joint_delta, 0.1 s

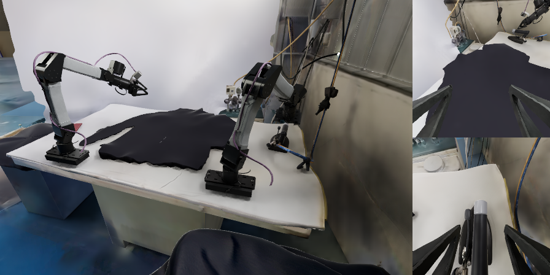R joints -33 111 78 -21 -15 -20, 436 -633 129, 63 -10 -77, -14 -99 1, 71. L joints -16 94 67 -6 38 22, 412 177 250, 48 -77 -43, -85 -53 -1, 89. Camera -651 -476 595, 85 23 -48, 26 -97 0

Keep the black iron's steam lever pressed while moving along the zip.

R499499488443517500501 L500500500500500500501
